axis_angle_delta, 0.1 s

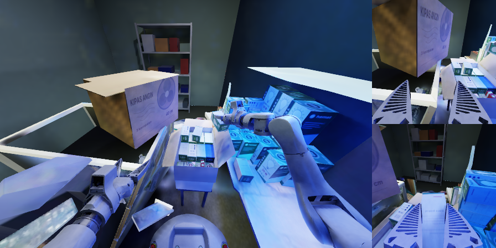R 688 -213 329, 88 19 -44, 21 -98 0, 64. L 350 259 286, 94 0 -35, -1 -100 -2, 119. Base. Camera 51 25 716, 81 0 -58, 0 -100 0

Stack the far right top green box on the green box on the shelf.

right position: -2.5 -1.5 0.4; rotation: 0.40 -0.29 -0.87 0.4; gripper: 6.1
left position: 0.0 0.0 0.0
base: 0.0 0.0 0.0
